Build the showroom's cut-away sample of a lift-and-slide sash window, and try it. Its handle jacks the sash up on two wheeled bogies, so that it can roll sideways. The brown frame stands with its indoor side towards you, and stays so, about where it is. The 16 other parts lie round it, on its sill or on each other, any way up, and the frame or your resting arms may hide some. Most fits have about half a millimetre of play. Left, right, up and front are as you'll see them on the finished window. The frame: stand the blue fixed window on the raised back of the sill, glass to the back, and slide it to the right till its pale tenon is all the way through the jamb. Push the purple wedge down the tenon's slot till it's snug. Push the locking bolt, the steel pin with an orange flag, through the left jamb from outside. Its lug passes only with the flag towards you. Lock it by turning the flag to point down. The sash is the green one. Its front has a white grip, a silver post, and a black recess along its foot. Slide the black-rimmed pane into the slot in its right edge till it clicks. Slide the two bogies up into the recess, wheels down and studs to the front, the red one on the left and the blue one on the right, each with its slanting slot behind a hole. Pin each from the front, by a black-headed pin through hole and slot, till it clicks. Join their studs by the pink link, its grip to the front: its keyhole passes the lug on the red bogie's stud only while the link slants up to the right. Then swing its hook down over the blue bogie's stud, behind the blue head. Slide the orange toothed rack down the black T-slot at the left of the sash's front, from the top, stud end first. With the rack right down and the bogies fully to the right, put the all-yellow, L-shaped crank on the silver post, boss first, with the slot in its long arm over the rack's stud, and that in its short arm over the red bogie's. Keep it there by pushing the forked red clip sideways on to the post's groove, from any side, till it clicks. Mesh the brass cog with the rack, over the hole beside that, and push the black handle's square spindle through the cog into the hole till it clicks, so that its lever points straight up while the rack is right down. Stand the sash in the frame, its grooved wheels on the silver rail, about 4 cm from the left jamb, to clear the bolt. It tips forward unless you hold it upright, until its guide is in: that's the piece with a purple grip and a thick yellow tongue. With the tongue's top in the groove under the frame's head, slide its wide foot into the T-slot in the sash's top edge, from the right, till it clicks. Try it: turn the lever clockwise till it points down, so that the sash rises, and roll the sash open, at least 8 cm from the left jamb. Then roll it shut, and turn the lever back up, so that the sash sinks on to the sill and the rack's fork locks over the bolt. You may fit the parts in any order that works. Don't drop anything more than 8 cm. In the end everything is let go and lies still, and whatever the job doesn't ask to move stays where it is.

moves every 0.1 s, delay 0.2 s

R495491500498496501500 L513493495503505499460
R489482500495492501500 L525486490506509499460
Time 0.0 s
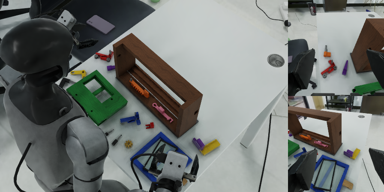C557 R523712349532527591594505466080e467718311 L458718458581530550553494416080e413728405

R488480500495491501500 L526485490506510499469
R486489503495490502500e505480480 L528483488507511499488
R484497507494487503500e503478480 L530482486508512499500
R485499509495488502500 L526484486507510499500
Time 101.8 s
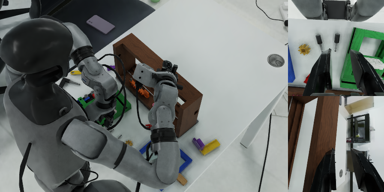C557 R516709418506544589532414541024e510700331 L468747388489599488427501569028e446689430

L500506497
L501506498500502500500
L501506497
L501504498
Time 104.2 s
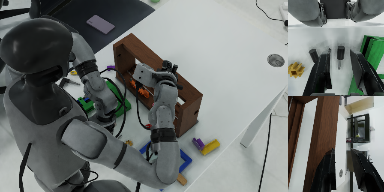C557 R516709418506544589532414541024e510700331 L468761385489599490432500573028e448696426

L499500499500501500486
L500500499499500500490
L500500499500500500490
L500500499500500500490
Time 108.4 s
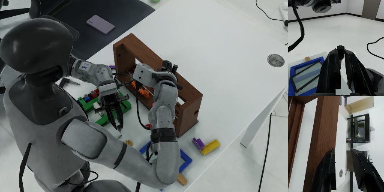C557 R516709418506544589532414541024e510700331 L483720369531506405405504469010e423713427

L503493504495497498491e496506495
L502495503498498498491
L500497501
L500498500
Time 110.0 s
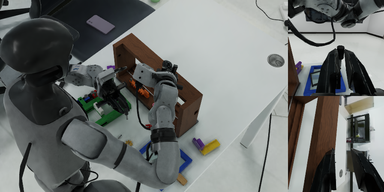C557 R516709418506544589532414541024e510700331 L488715381559483421419495441010e413718423

L497504534492479498490
L494506534493479499490
L490509534495479499490
L487511533496478500490e479504481
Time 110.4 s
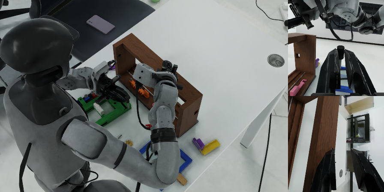C557 R516709418506544589532414541024e510700331 L488716391574475438434490426010e407719419

L483513532497478500490e478503479
L480514530499478501490
L476515527501479502490
L472518524502479504490
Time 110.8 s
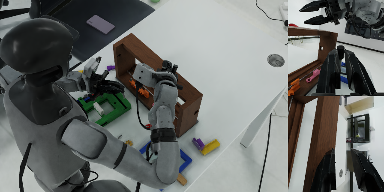C557 R516709418506544589532414541024e510700331 L484721405590472466460482410010e398720413

L481512514502487503490
L479511511503488503490
L474515511503486505490
L478514507502489504490
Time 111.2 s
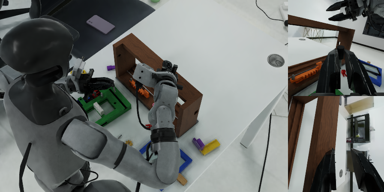C557 R516709418506544589532414541024e510700331 L476726414596476487482482403010e391719407

L476511505504490505490
L470514504505488507490
L475512501504491506490e486493482
L475509500505491506490e487492481
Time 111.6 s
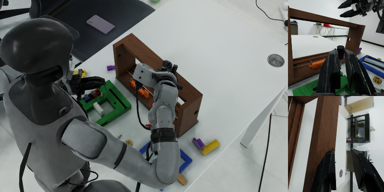C557 R516709418506544589532414541024e510700331 L467731418598481502499485401010e386717403

L469512499505490508490
L474511496504493507490
L477507495504495507490
L477508493504495507490
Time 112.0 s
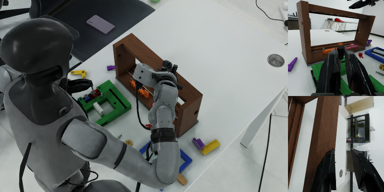C557 R516709418506544589532414541024e510700331 L457734419598489514513491401010e380713397

L476508491503495508490
L481506492503496506490
L489510493501499504490
L495512494
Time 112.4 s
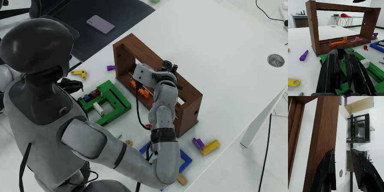C557 R516709418506544589532414541024e510700331 L449736419598495521521497402010e377710393

L497515494
L497513493498501502490
L498512492498501502490
L498512492498501502490
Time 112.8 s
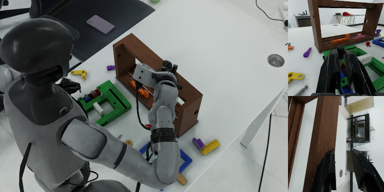C557 R516709418506544589532414541024e510700331 L448739420597495522522500403010e377711392

L498513492498501502490
L498512492498502502490
L498510492498502502490
L498508492497502502490
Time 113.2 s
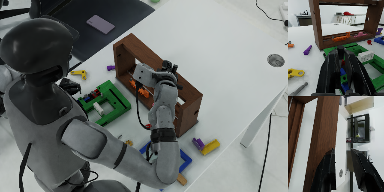C557 R516709418506544589532414541024e510700331 L448741420597495523523501403010e379712391

L498506492497501502490
L498505492497501502490
L498505493498501502490
L498505493498501502490
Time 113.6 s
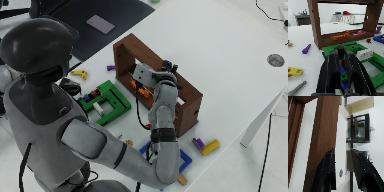C557 R516709418506544589532414541024e510700331 L448742420597495522522501403010e379713391

L499504494
L499503496
L500502498
hold
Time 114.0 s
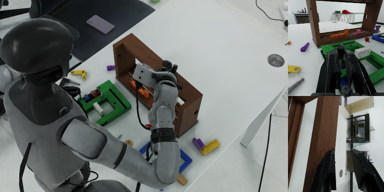C557 R516709418506544589532414541024e510700331 L447743418598497522522500402010e379713391

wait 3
L499503499
L499506499
L499505499501501500490
L500502500
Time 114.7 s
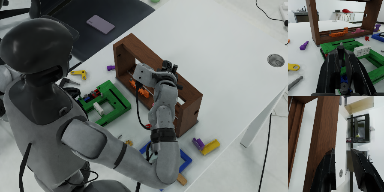C557 R516709418506544589532414541024e510700331 L447744418597498522522499403010e379713391

hold
hold
hold
hold
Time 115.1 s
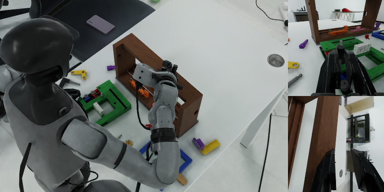C557 R516709418506544589532414541024e510700331 L447745418598498521521500402010e380714391

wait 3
L500503500
L500506500
L500505500
L499503500
hold
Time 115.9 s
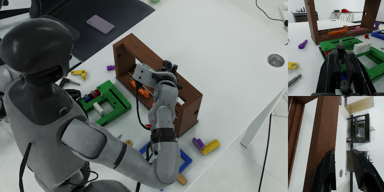C557 R516709418506544589532414541024e510700331 L447746418598498521521500402010e381715391

hold
hold
hold
hold
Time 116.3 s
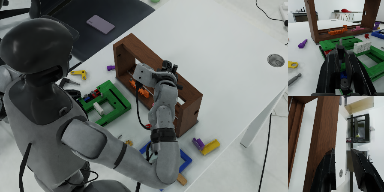C557 R516709418506544589532414541024e510700331 L447746418598498521521500402010e381715391

hold
L499500501
L500501501
hold
L501502500
hold
L501502499
L501501498
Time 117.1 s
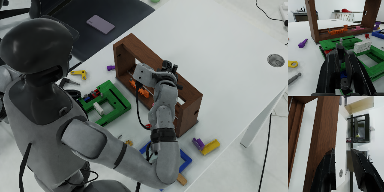C557 R516709418506544589532414541024e510700331 L447747418598498521521500402010e381715391

L500501498
L500500499
L500501500
L500502500
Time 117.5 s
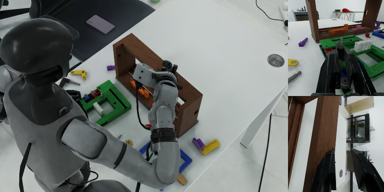C557 R516709418506544589532414541024e510700331 L447747418598498522522500402010e381715390

L500502500
L500502501
L501503501
L501503501
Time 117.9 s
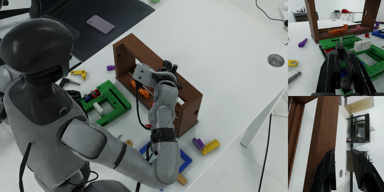C557 R516709418506544589532414541024e510700331 L447747418598497521521500402010e382716391

L500502500
L500501499
hold
hold
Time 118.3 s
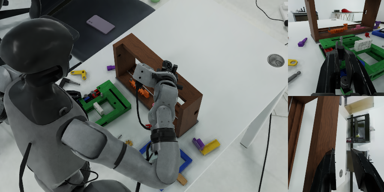C557 R516709418506544589532414541024e510700331 L447748418598497521521500402010e382716391

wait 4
L500503500
L500506500
L500509500
L500511500
L499511500499500502490
L498513499497500504490
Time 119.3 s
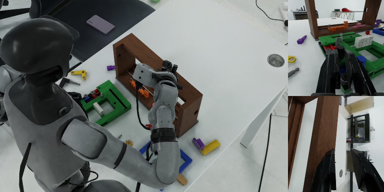C557 R516709418506544589532414541024e510700331 L447750418598498521521500402010e384718391

L499508499498500503490
L498510498499500503490
L497513497499500503490
L496513498499501503490
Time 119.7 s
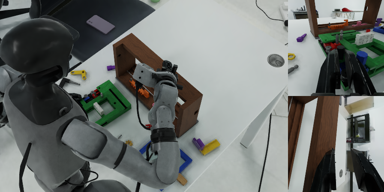C557 R516709418506544589532414541024e510700331 L447752418598498522522500402010e385719391

L497512498495501504490
L497512499491501505490
L498512500491500507491
L499512499493500509491
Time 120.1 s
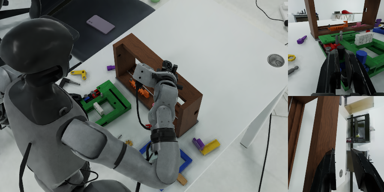C557 R516709418506544589532414541024e510700331 L447752417598496521521501402010e386720391

L499512498497500509490
L499512496501500508490
L498512497500501505491
L497512498497501502491
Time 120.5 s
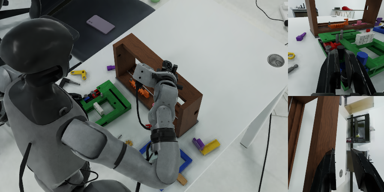C557 R516709418506544589532414541024e510700331 L447752418598500522522499402010e384718391

L497512499495501502490
L497512499495499503490
L497512498496500505490
L497512499496500505490
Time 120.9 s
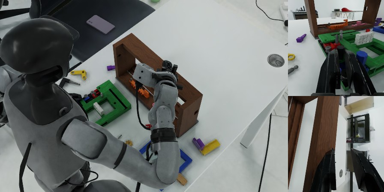C557 R516709418506544589532414541024e510700331 L447752418598498521521500402010e385719391

L498512498496500505490
L497512498496500505490
L497512498496500505490
L497512498496500505490
L497512498496500505490
L497512498496500505490
L498512498496501505490
L497512498496501505490
L497512498496500505490
L497512498497500505490
L497512498497500505490
L499505499499500502490
L500498500501500499490
L500498500500500499514
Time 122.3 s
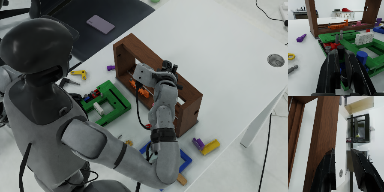C557 R516709418506544589532414541024e510700331 L447752418598498521522500402010e385719391

L500500501500500500506
hold
hold
hold
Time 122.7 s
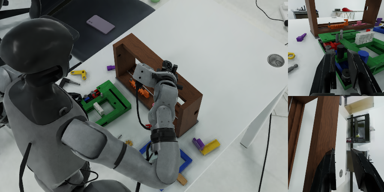C557 R516709418506544589532414541024e510700331 L447752417598498522522500402017e385719391

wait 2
L494499499
L488500497
L487499498
L489500498
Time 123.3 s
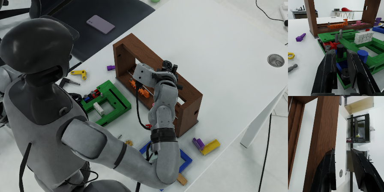C557 R516709418506544589532414541024e510700331 L446752417598498521521500402016e385719391

L490500497
L490500497
L490500497
L490500498
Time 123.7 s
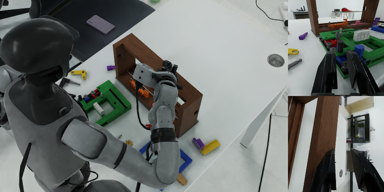C557 R516709418506544589532414541024e510700331 L443752417598498521521500402016e384718390

L490500498
L492501498e500500492
L495501498e500500492
L497501501
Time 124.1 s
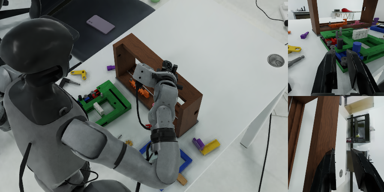C557 R516709418506544589532414541024e510700331 L440752416598497521521500402016e384718390

L498500501
hold
hold
hold
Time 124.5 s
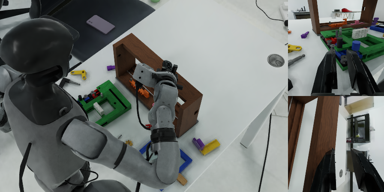C557 R516709418506544589532414541024e510700331 L439752416598498521521500402016e384718388

hold
hold
L495498503500500500513
L490496506500500501513
L484492511499499501507
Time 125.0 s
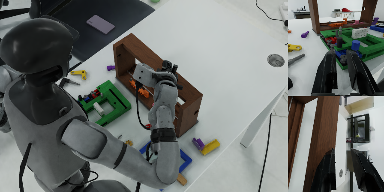C557 R516709418506544589532414541024e510700331 L439752416598498521521500402019e384718388

L482489513498498502500
L488483522496493506500
L496479530494489509500e475464504
L515480529494488511500e479465506
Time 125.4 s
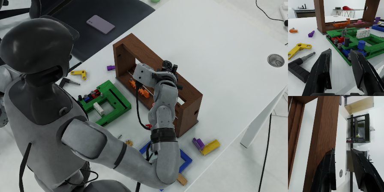C557 R516709418506544589532414541024e510700331 L433749420597502524524499403028e380713390

L529483528494486511500
L525489517497492507500
L527493512497493507500
L531494513497491508500
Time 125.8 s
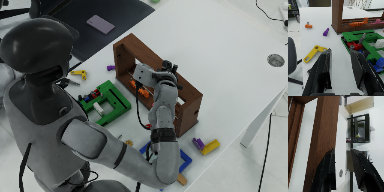C557 R516709418506544589532414541024e510700331 L436744429591517537538496408028e373702393

L532493511497492508500
L534495509497492508500
L537498507496492509500
L538499505496493509500
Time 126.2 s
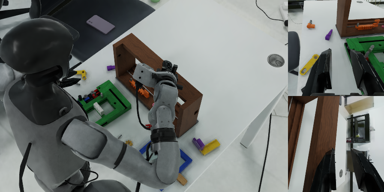C557 R516709418506544589532414541024e510700331 L446742433585527545548496412028e373701398

L537502501495493509500
L537504499495493509500
L533505497496494507500e533534510
L531507494496495507500e536532506
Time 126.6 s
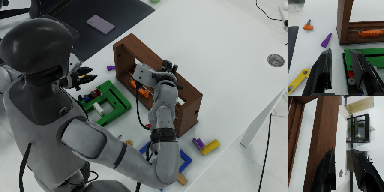C557 R516709418506544589532414541024e510700331 L460741436577537552557498418028e380709404

L530507494497496506500
L529505495499497506500
L517505497500498505500
L514504497500499503500
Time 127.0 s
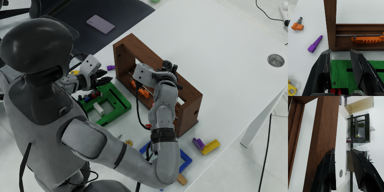C557 R516709418506544589532414541024e510700331 L472743434571544555562498422028e393721407

L514502497
L516499497
L514498498
L512497500502499499500
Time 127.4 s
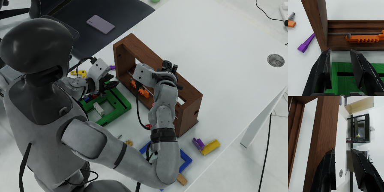C557 R516709418506544589532414541024e510700331 L477747431568549555563499423028e400724407

L511496500
L511496500
L511495500503499499500
L511495501503499499500
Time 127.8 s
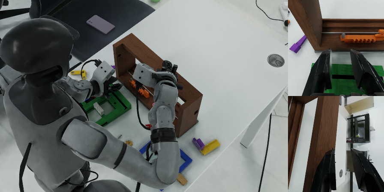C557 R516709418506544589532414541024e510700331 L480748430567550555564499423028e403726406

L508494502503500498500
L506493502502500498500
L505492502502500497500
L505492502502500498500
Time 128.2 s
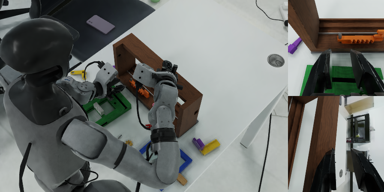C557 R516709418506544589532414541024e510700331 L482749429566550556564500423028e406727406

L505492502502500497500
L505492502502500497500
L504493502
L503495501
L501497501
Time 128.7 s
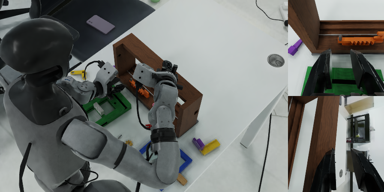C557 R516709418506544589532414541024e510700331 L482748430566549556565500424028e406727406

L501498500
hold
hold
hold
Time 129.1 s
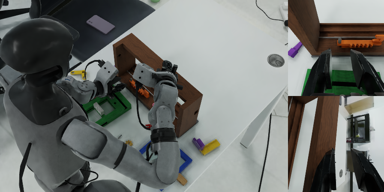C557 R516709418506544589532414541024e510700331 L483747430567548557565500424028e406727406

hold
L505504505
L510507509
L511509511
L508509510
L506508509
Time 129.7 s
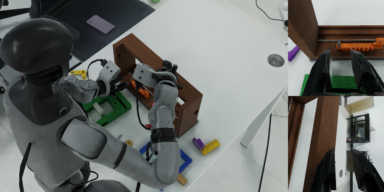C557 R516709418506544589532414541024e510700331 L485748431568547557564500423028e408727407

L505507508
L504505507
L504504507
L504504507
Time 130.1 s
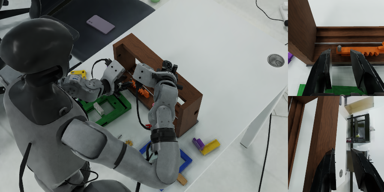C557 R516709418506544589532414541024e510700331 L488750434567548557564500423028e411727407

L503504506
L502503505
L501502504
L501501504
